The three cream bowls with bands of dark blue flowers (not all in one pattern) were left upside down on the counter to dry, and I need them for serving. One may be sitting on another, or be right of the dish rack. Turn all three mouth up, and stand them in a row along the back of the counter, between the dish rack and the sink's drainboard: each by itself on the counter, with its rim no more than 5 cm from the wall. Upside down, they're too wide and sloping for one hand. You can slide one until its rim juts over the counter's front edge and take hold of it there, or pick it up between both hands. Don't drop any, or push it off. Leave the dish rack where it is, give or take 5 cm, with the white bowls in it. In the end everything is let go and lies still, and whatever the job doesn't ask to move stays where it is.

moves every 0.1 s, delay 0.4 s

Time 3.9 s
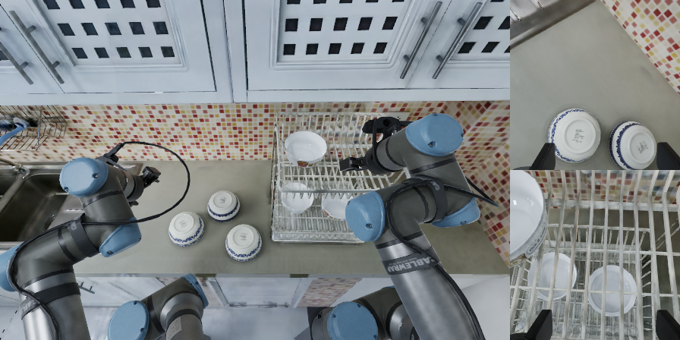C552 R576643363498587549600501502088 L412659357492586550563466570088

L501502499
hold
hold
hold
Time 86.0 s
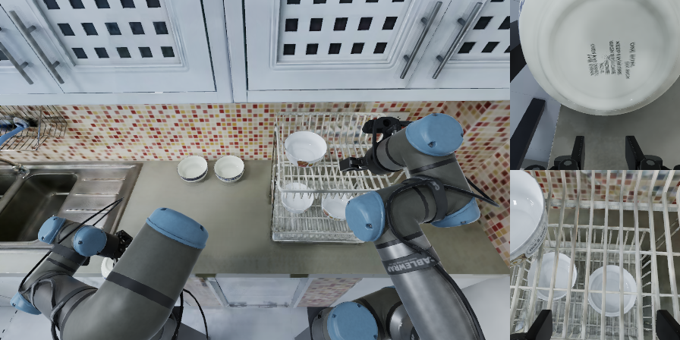C552 R576643363498587549600501502088 L384729332537592510473500596039

L444454515502474475500
L436452512502472474500
L430453508502471474500
L426455502502471474500
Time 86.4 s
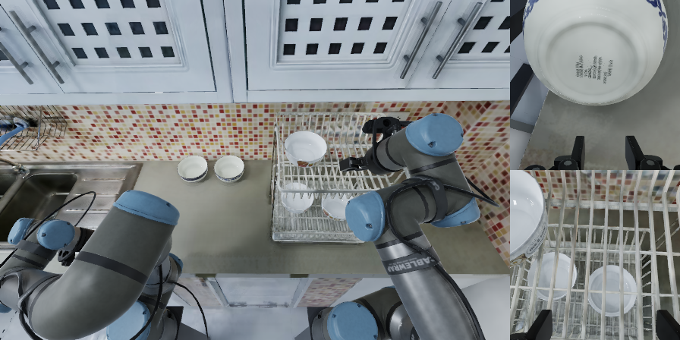C552 R576643363498587549600501502088 L376720336549585518458505591039

L425459497502473475500
L430465493502476478500
L439472490502480482500
L452480489502484486500
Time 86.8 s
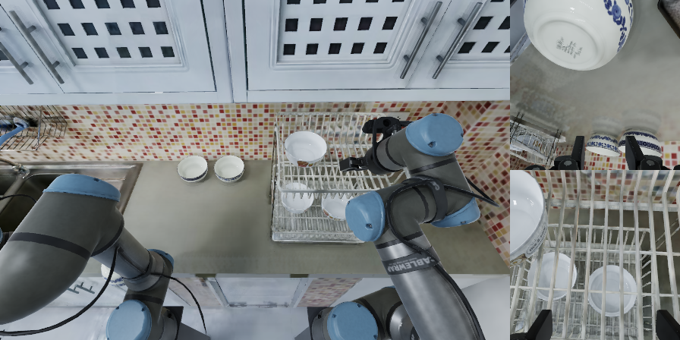C552 R576643363498587549600501502088 L353703340564565540433521572039

L469488492501490491500
L487495496500496496500
L497499499
hold
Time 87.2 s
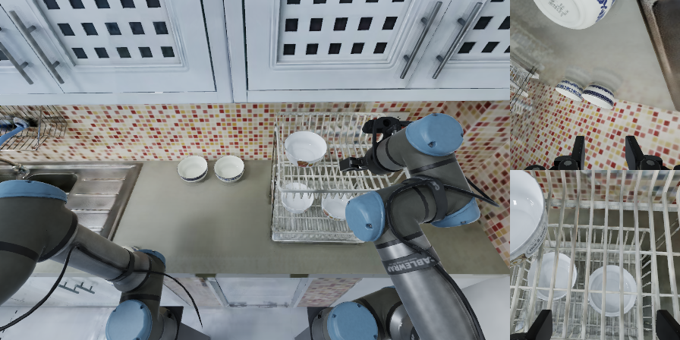C552 R576643363498587549600501502088 L326689337563543565422541548039

hold
hold
L499504498500500499500
L497514493500500495500
